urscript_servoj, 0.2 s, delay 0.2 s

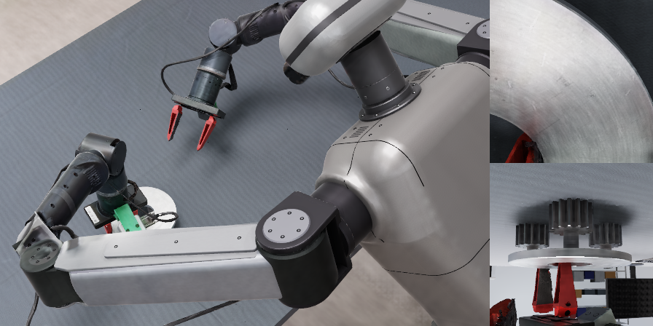R joints 20 164 -117 42 -56 95, 477 11 97, -26 78 -57, -95 -31 1, 59. L joints -22 142 -77 19 80 128, 438 227 49, 1 -1 -100, 24 97 -1, 44. Camera -291 652 1247, 43 -46 -78, -73 -68 0
servoj([0.3471, 2.8561, -2.0438, 0.7274, -0.9837, 1.6608]) # right
rq_move(101) # right
servoj([-0.3889, 2.4739, -1.3500, 0.3369, 1.3991, 2.2298]) # left
rq_move(140) # left

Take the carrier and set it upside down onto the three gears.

rq_move(97) # right
servoj([-0.3758, 2.4783, -1.3620, 0.3461, 1.3917, 2.2362]) # left
rq_move(255) # left
